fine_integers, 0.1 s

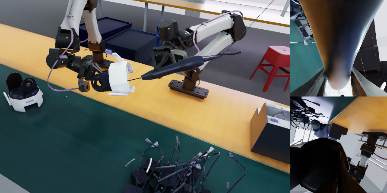R 312 -8 159, -18 94 -29, -91 -27 -32, 3. L 270 203 232, 96 13 -23, 26 -30 92, 35. Camera 881 421 580, -75 -32 -58, -44 90 7
31184,-833,15907,-17215,9857,9627,294,26996,20257,23221,15941,12998,13889,3518

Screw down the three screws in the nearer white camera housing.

31462,-1118,15529,-17240,10108,9462,0,26852,20752,21780,16284,13180,14036,0
